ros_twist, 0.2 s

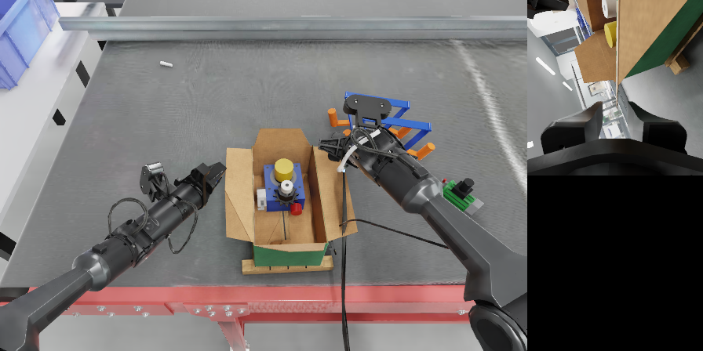R 427 -246 189, 62 -20 -76, 32 95 2, 47. L 411 49 173, 75 -62 -24, 1 38 -93, 28. Camera 0 -9 746, 57 -5 -82, -10 -99 -1

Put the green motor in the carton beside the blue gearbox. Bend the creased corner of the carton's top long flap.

right_twist: {linear: {x: -0.031, y: -0.190, z: -0.040}, angular: {x: 0.06, y: 0.12, z: -0.38}}
right_gripper: {position: 0.046}
left_twist: {linear: {x: 0.000, y: 0.000, z: 0.000}, angular: {x: 0.00, y: 0.00, z: 0.00}}
left_gripper: {position: 0.030}
